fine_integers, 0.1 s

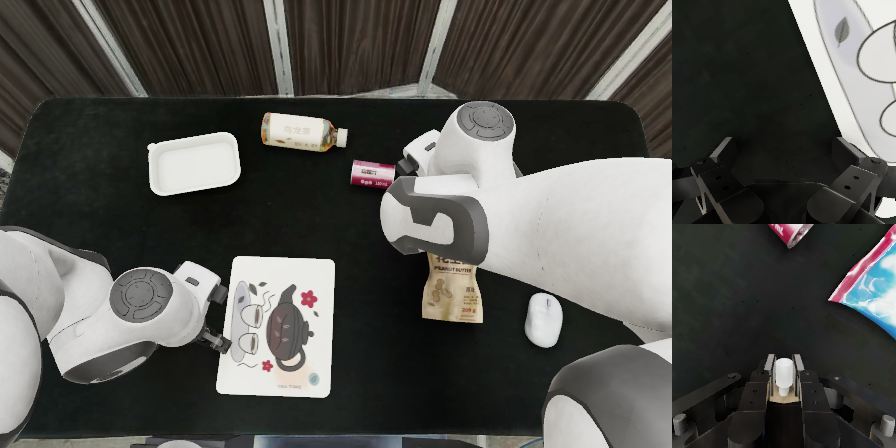R 475 -177 88, 0 0 -100, 62 -79 0, 16. L 255 257 8, 0 7 -100, -40 -92 -7, 85. Camera 149 -7 872, 37 1 -93, 5 -100 1
47491,-17680,8809,29668,10226,42,1557,25503,25677,765,-30061,6230,266,8489

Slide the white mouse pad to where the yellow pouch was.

47473,-17706,8835,29669,10209,40,20,25547,24722,836,-30151,5972,251,8498
